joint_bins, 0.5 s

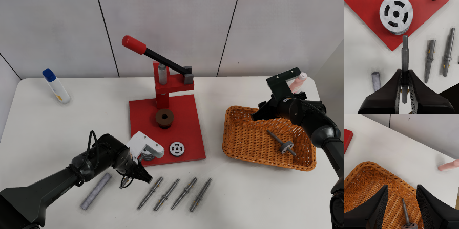R joints -2 96 -65 4 27 -29, 433 -306 183, 58 5 -82, 33 -93 18, 43. L joints -38 97 -57 0 47 -2, 256 117 107, 11 -8 -99, -58 -82 1, 10. Camera 6 5 927, 47 -1 -88, -2 -100 0

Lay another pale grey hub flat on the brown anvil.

159 126 149 122 69 150 137 139 116 140 123 91 134 0
